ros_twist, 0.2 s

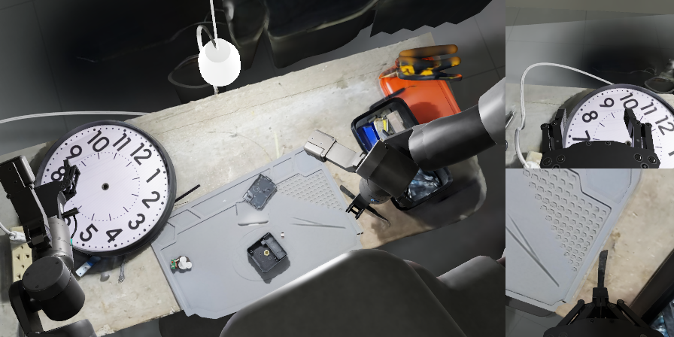R 196 -235 27, 0 0 -100, 46 -89 0, 0. L 467 238 151, 80 -9 -60, -12 -99 0, 72. Camera 106 35 1243, 19 -10 -98, -46 -89 0

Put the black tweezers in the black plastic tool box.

right_twist: {linear: {x: 0.002, y: -0.004, z: 0.001}, angular: {x: 0.00, y: 0.00, z: 0.00}}
right_gripper: {position: 0.000}
left_twist: {linear: {x: 0.000, y: 0.000, z: 0.000}, angular: {x: 0.00, y: 0.00, z: 0.00}}
left_gripper: {position: 0.072}
